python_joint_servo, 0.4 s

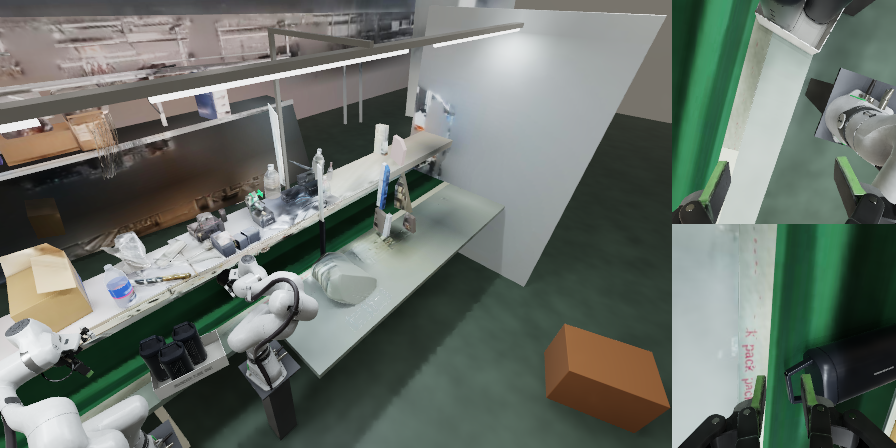R joints 15 -53 -53 -169 -43 137 -93, 332 -432 196, 30 7 -95, 95 12 30, 35. L joints -7 -63 8 -145 0 85 69, 228 303 424, 4 -13 -99, -94 -34 0, 91. Camera -933 38 1635, 58 -55 -60, -69 -72 0
right.servo_j([0.264, -0.924, -0.919, -2.947, -0.750, 2.392, -1.622])
right.gripper.move(0.035)
left.servo_j([-0.120, -1.098, 0.145, -2.530, -0.005, 1.490, 1.204])
left.gripper.move(0.091)

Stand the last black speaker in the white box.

right.servo_j([0.325, -0.801, -1.191, -2.890, -0.896, 2.602, -1.782])
